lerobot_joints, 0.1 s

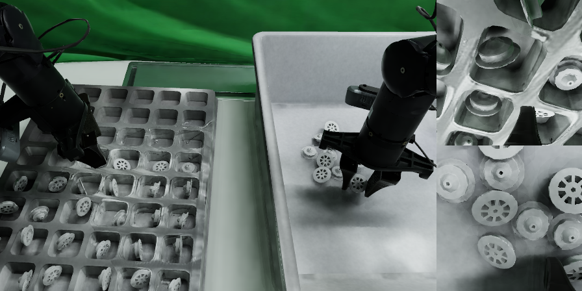R joints 19 114 -83 2 59 37, 377 -173 37, 2 3 -100, -33 -94 -3, 27. L joints -3 116 -86 -17 57 -103, 423 229 56, 10 -27 -96, 94 35 1, 53. Camera 29 33 509, 66 1 -75, 2 -100 1
{"right_j1.pos": 18.7, "right_j2.pos": 114.5, "right_j3.pos": -82.6, "right_j4.pos": 2.1, "right_j5.pos": 59.5, "right_j6.pos": 37.0, "right_grip.pos": 27, "left_j1.pos": -2.9, "left_j2.pos": 116.3, "left_j3.pos": -86.3, "left_j4.pos": -17.5, "left_j5.pos": 57.1, "left_j6.pos": -103.3, "left_grip.pos": 53}

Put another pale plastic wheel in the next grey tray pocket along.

{"right_j1.pos": 14.9, "right_j2.pos": 108.2, "right_j3.pos": -80.9, "right_j4.pos": 12.8, "right_j5.pos": 58.3, "right_j6.pos": 24.3, "right_grip.pos": 4, "left_j1.pos": -4.3, "left_j2.pos": 109.6, "left_j3.pos": -84.0, "left_j4.pos": -24.7, "left_j5.pos": 56.1, "left_j6.pos": -94.9, "left_grip.pos": 54}
